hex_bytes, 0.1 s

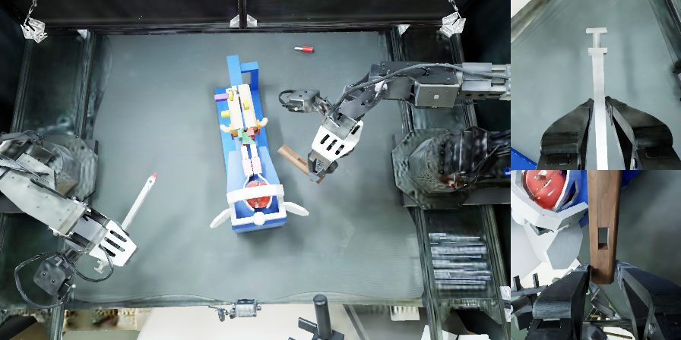R 124 622 154, -30 86 -42, 56 52 65, 24. L -286 695 28, -11 99 -13, -85 -2 53, 11. Camera 812, 1 97 25, 100 -1 0

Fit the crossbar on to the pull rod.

8C17177AC90584D843FFC7AF7DF78C8997D6684FFF
